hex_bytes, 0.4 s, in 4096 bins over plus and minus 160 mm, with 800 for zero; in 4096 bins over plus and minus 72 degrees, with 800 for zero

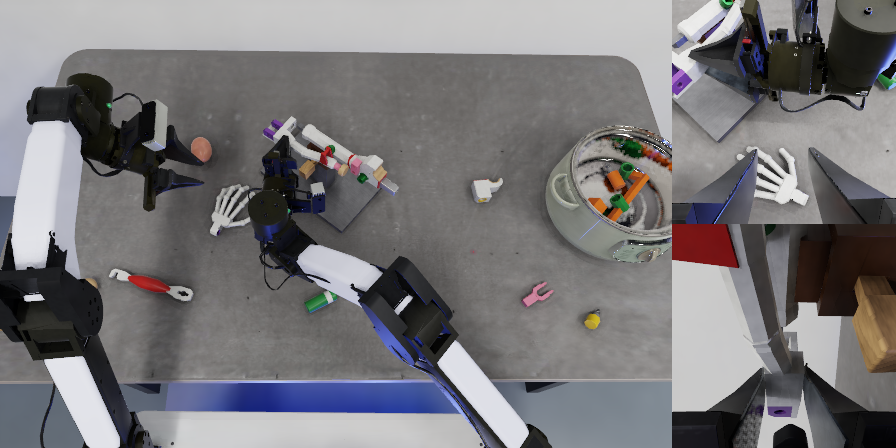R -79 787 537, 10 0 99, 0 100 0, 22. L -213 710 427, 70 71 12, 7 10 -99, 31. Camera 928, 2 90 43, 100 -2 0

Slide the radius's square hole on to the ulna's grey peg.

83A7E382C8058417FDFFF800800800800800800A32
